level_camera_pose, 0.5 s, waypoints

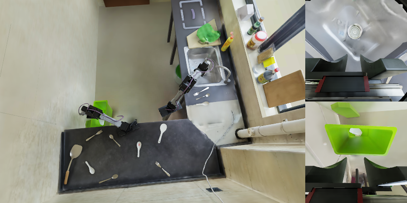R -660 1874 336, -28 96 0, 1 0 100, 59. L 496 1587 739, 38 77 51, 80 0 -60, 44. Camera 1632, 0 97 26, 100 0 0
R335969334472596500501500600059 L624897435538577551580500440044

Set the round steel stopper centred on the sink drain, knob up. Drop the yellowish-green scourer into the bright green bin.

R335968334471596500500500600060
